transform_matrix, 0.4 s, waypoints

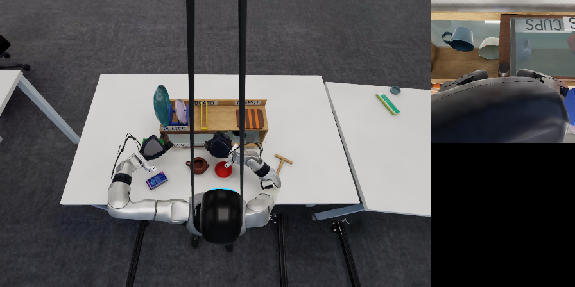R 327 3 188, 76 2 -65, -5 100 -2, 37, tips -20 57 120, -21 108 119, -53 46 56. L 274 244 180, 46 -8 -89, 40 -87 28, 37, tips 9 61 124, 14 113 123, 51 52 62. Camera -139 14 1049, 46 0 -89, 4 -100 2
right matrix: -0.648 -0.047 0.761 0.327 -0.048 0.999 0.021 0.003 -0.760 -0.023 -0.649 0.188; gripper: 0.037; thumb: -0.020 0.057 0.120; index: -0.021 0.108 0.119; middle: -0.053 0.046 0.056
left matrix: 0.796 0.398 0.456 0.274 0.481 -0.873 -0.077 0.244 0.367 0.280 -0.887 0.180; gripper: 0.037; thumb: 0.009 0.061 0.124; index: 0.014 0.113 0.123; middle: 0.051 0.052 0.062

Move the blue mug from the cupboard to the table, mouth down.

right matrix: -0.695 0.316 0.646 0.315 0.442 0.896 0.037 -0.044 -0.568 0.311 -0.762 0.146; gripper: 0.027; thumb: -0.020 0.060 0.119
left matrix: 0.797 0.398 0.455 0.274 0.480 -0.874 -0.077 0.244 0.367 0.280 -0.887 0.180; gripper: 0.044; thumb: 0.009 0.062 0.124; index: 0.014 0.112 0.123
